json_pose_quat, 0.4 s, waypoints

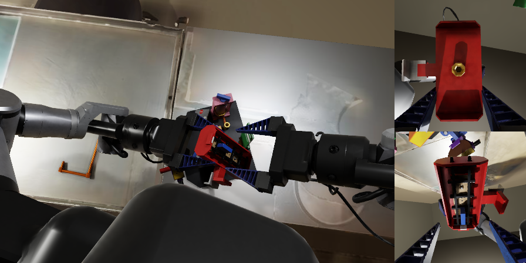R 272 -36 377, -12 83 -54, -99 -6 12, 85. L 268 4 353, 9 -95 31, 99 5 -12, 70. Camera 140 -1 973, 23 9 -97, 35 -94 0
{"right": {"position": [0.272, -0.036, 0.377], "rotation": [0.287, -0.618, 0.622, 0.386], "gripper": 0.085}, "left": {"position": [0.268, 0.004, 0.353], "rotation": [0.560, 0.368, 0.459, -0.583], "gripper": 0.070}}

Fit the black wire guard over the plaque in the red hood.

{"right": {"position": [0.280, -0.062, 0.389], "rotation": [0.289, -0.615, 0.629, 0.379]}, "left": {"position": [0.266, 0.006, 0.352], "rotation": [0.563, 0.381, 0.451, -0.579], "gripper": 0.030}}
